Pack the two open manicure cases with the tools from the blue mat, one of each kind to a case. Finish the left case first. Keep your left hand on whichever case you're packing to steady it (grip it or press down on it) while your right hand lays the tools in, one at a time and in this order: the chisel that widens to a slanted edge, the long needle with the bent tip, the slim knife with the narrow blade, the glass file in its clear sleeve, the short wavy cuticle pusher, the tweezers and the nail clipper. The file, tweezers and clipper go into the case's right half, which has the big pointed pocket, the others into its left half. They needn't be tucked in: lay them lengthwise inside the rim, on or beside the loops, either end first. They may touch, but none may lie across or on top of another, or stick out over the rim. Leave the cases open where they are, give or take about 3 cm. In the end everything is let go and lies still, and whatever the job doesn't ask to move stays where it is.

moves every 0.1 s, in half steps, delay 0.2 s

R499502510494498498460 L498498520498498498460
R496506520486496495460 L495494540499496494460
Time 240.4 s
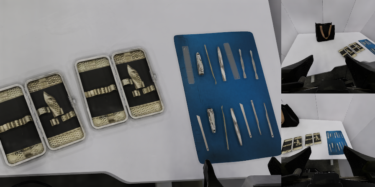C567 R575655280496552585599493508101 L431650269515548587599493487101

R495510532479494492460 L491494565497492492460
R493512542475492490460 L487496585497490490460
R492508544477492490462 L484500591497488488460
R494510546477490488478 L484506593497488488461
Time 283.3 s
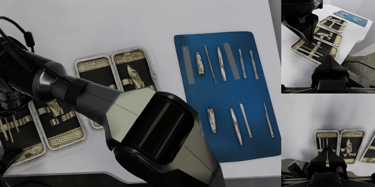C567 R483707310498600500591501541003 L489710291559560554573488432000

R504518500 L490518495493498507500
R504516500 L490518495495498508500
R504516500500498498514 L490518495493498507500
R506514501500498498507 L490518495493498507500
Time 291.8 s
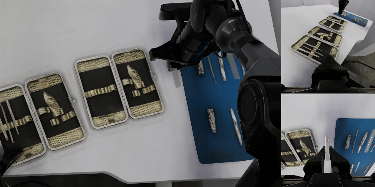C567 R563707341500600500598500522013 L489710291559560554573488432000

R418476471504492502490 L490518495495498508500
R420476473504492502490 L490518495493500507500
R418476473504492502490 L490518495493498507500
R416476473504494502490 L491518493493498507500
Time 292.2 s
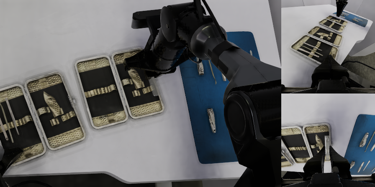C567 R551707334501600499596500527013 L489710291559560554573488432000

R418476471504494502490 L491518493495498508500
R418476471504494502490 L490518495493498507500
R416476471504492502490 L490518495493500507500
R418476471504492502490 L490518495493498507500
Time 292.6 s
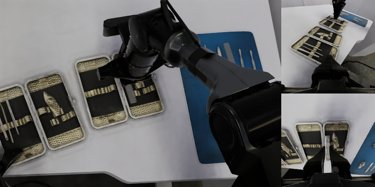C567 R538706329501600499595500532013 L489710291559560554573488432000

R414478475504492502490 L491518493493498507500
R416480475504494502490 L491518493495498508500
R422482475502494502490 L490518495493498507500
R443482483 L490518495493500507500
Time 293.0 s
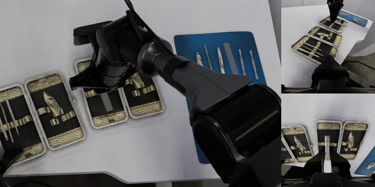C567 R525706324500600500593500537013 L489710291559560554573488432000

R453482488502496502490 L490518495493498507500
R459484489 L491518493493500507500
R459484489 L491518493493498507500
R463484491502498502490 L491518493493500507500
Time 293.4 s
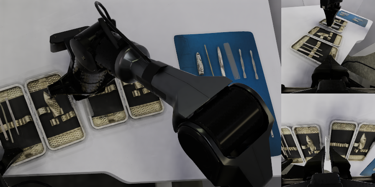C567 R516707321500600500592500540013 L489710291559560554573488432000

R468482495 L490518495495498508500
R474480498 L491518493493498507500
R478482498 L490518495493498507500
R478484498502498502490 L490518495493498507500
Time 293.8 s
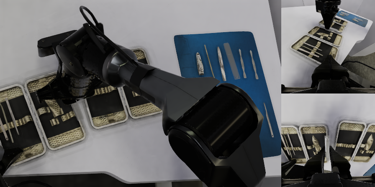C567 R512708319500600500591500541013 L489710291559560554573488432000

R478486498 L490518495493498507500
R476488498 L488518495493498507500
R480484500 L488518495493498507500
R484480503 L490518495495498508500
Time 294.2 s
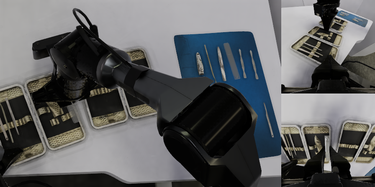C567 R510709318501600499591500542013 L489710291559560554573488432000

R486478505 L491518493493500507500
R487478507 L490518495493498507500
R487478507 L490518495493498507500
R487476507 L490518495493498507500
R490480505 L490518495493498507500
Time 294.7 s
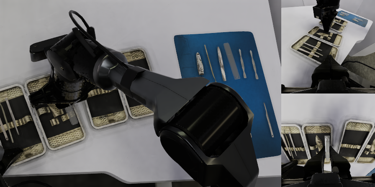C567 R509709317501600499591500542013 L489710291559560554573488432000

R494484501 L488518495493498507500
R498488500 L490518495493500507500
R500494500 L490518495493498507500
L491518493495500508500
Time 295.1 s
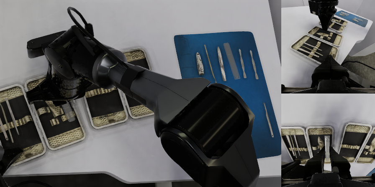C567 R507708318499600500591500542013 L489710291559560554573488432000

L491518493493498507500
L491518493493498507500
R500506500500500498490 L488518495493498507500
R502514502 L490518495493500507500
R502516502 L490518495495498508500
R502520500 L491518493495500508500
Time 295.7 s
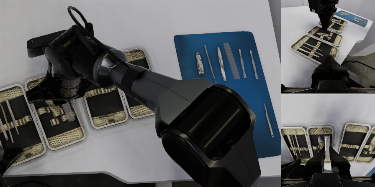C567 R507707318499600500591500542013 L489710291559560554573488432000

R502518500 L491518493493498507500
R502516500 L490518495493498507500
R502514500 L490518495493500507500
R502512500 L490518495495498508500
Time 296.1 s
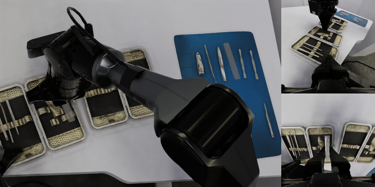C567 R508708318500600500591500542013 L489710291559560554573488432000

R502512500502500498514 L491518493493500507500
R502512500500500498508 L491518493493498507500
R502510498500500498505 L490518495493498507500
R502506498 L490518495495498508500
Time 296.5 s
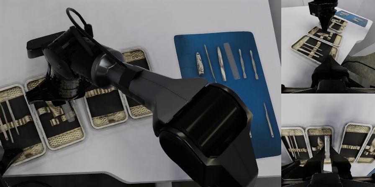C567 R507709318500600501591500542018 L489710291559560554573488432000

R502492498 L488518495493498507500
R500482498 L490518495493500507500
R508472501 L490518495493498507500
R516462505 L491518493493500507500
R541460513500502500500 L491518493495498508500
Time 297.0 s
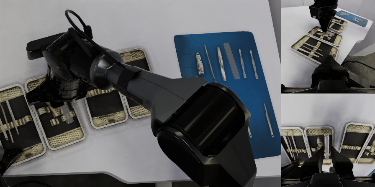C567 R508709318501600501591499542020 L489710291559560554573488432000

R564462521500506500500 L491518493495500508500
R584474527500506498500 L491518493493500507500
R590484528498506498500 L490518495493498507500
R590490528498506498500 L490518495493498507500
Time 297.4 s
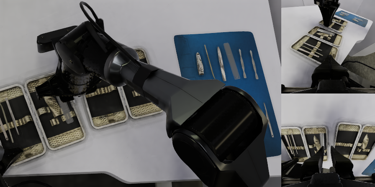C567 R513704320500600502592499540020 L489710291559560554573488432000

R590492528500506500500 L488518495495498508500
R590492528502506500500 L490518495493498507500
R588492529502506502500 L490518495493500507500
R586492533502506502500 L488518495493498507500
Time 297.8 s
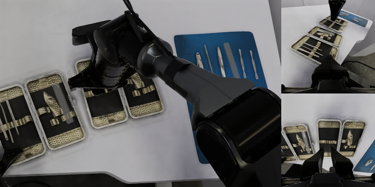C567 R528703324502600500593498536020 L489710291559560554573488432000

R586492533502506502500 L491518493493500507500
R586492531502506502500 L491518493493498507500
R586492529502506502500 L491518493493500507500
R584492529502506502500 L491518493493498507500
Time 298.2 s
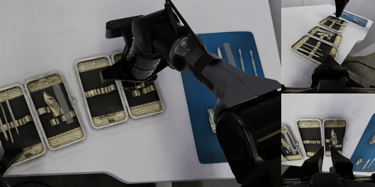C567 R542703329502600500595499532020 L489710291559560554573488432000

R584494529502506502500 L491518493493500507500
R584492529502506502500 L490518495495498508500
R586492531504506502500 L490518495493498507500
R584492533504506502500 L488518495493498507500
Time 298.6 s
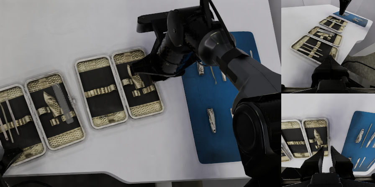C567 R557703333502600499596498529020 L489710291559560554573488432000

R583492535504508502500 L488518495493498507500
R583494535502508502500 L491518493493500507500
R584494533502508502500 L491518493493500507500
R584494531500508502500 L491518493495500508500
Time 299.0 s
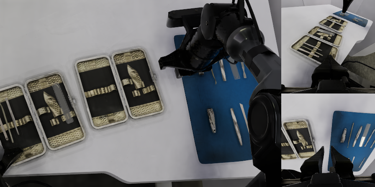C567 R571703337502600501597498525020 L489710291559560554573488432000

R584494529500506502500 L491518493495498508500
R582494527498506502500 L490518495493498507500
R584496527500508502500 L490518495493500507500
R582498527500508502500 L490518495493498507500
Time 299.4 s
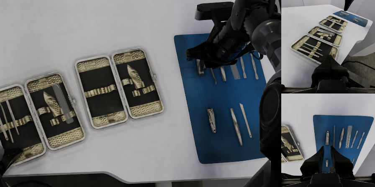C567 R585703343502600502598498521020 L489710291559560554573488432000

R576498524500508504500 L491518493493500507500
R555498517500504504500 L491518493495498508500
R545500514500504504500 L491518493493500507500
R537502511 L490518495493500507500
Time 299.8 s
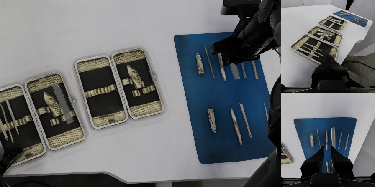C567 R598703347502600502599497517020 L489710291559560554573488432000

R535502513 L490518495493498507500
R529500510500504502500 L491518493493498507500
R525500508 L491518493495498508500
R520498506 L488518495493498507500
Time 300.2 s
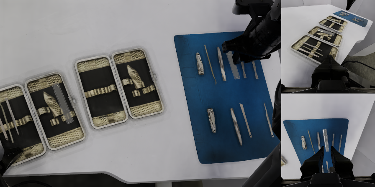C567 R604705349502600502599498516020 L489710291559560554573488432000

R518500505 L490518495493500507500
R516502505 L488518495493498507500
R516504505 L491518493495500508500
R514504503500504504500 L491518493493498507500
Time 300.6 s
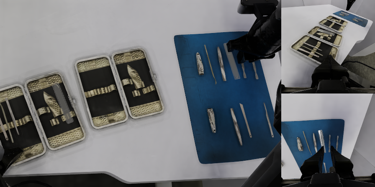C567 R607706350502600502599498515020 L489710291559560554573488432000

R510500503 L491518493493500507500
R506496502 L490518495493500507500
R504494502 L490518495493498507500
R504494502 L491518493493498507500
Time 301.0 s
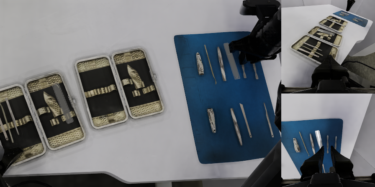C567 R609707350502600501599498514020 L489710291559560554573488432000

R502496502 L491518493495498508500
L490518495495498508500
L490518495493500507500
L491518493493500507500
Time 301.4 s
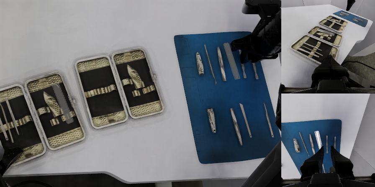C567 R609707351501600502599499513020 L489710291559560554573488432000

L491518493495498508500
L491518493493498507500
L490518495493500507500
L490518495493500507500
L491518493493500507500
R502512500498500498495 L491518493493498507500
R502526500498500498495 L491518493493498507500
R502536500 L489518493495498508500
R502540502 L488518495493498507500
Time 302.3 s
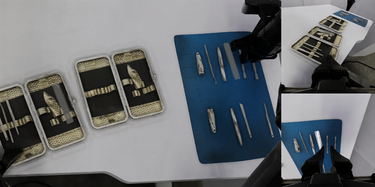C567 R609707351500600501599500513017 L489710291559560554573488432000

R502528502 L490518495493500507500
R500518500 L488518495493498507500
R500508498 L491518493493500507500
R500506498 L491518493493498507500
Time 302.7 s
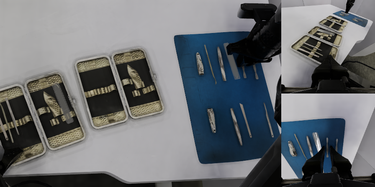C567 R609712351500600500599500513016 L489710291559560554573488432000

R500506498 L491518493493500507500
R500506498 L491518493493498507500
R500504498 L491518493493500507500
R500504498 L489518493495498508500
R500506498500500500484 L490518495495498508500
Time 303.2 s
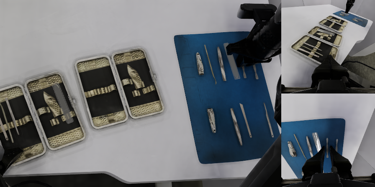C567 R609712351500600501599500513016 L489710291559560554573488432000

R500506498500500500484 L490518495493498507500
R502506498 L490518495493500507500
R502506498 L488518495493498507500
R502492498 L491518493495500508500
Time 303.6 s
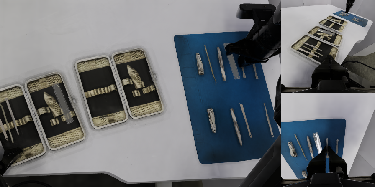C567 R609712351500600501599500513004 L489710291559560554573488432000

R502478498 L491518493495500508500
R494464496 L491518493493500507500
R487450493 L488518495493498507500
R461442487500496500496 L489518493493498507500
R436444479 L491518493495498508500
R422450475500494502496 L491518493493500507500
R414464475500494502496 L490518495493500507500
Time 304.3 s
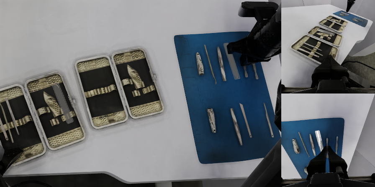C567 R607708349501600501599499513004 L489710291559560554573488432000

R412474475500494502496 L488518495493498507500
R412480477500494500496 L491518493495498508500
R411482479502494500496 L491518493493498507500
R411482481504494500496 L490518495493500507500
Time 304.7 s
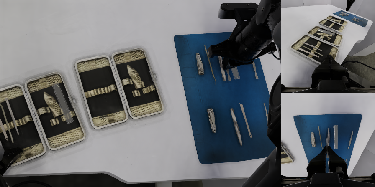C567 R593705344500600499599500517004 L489710291559560554573488432000

R413482481504494500496 L488518495493500507500
R413482481504494500496 L491518493493500507500
R411482481504494500496 L491518493495498508500
R413482481504494502496 L491518493495498508500
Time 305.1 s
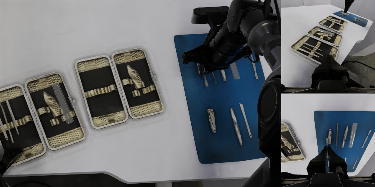C567 R580705340501600498598499521004 L489710291560560554573488432000

R413482479504496502496 L488518495493498507500
R411482479504496502496 L488518495493498507500
R411482479504496502496 L488518495495498508500
R409482478504494502496 L491518493493498507500
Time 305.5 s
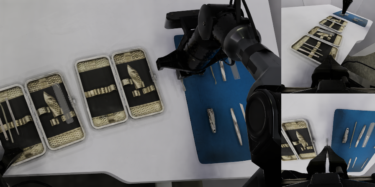C567 R566705336501600499597499524004 L489710291560560554573488432000

R410484476504494502496 L491518493493498507500
R412484477502494502496 L488518495495498508500
R412484477 L488518495493498507500
R412482475502496500496 L490518495493498507500
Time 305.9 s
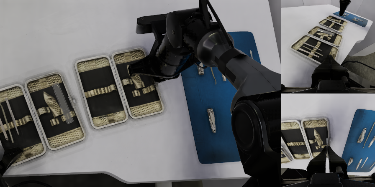C567 R553705331501600499596499528004 L489710291560560554573488432000

R412482475502496500496 L488518495493498507500
R412484477502494502496 L489518493493498507500
R409484478502494502496 L489518493495498508500
R412486477 L488518495495498508500
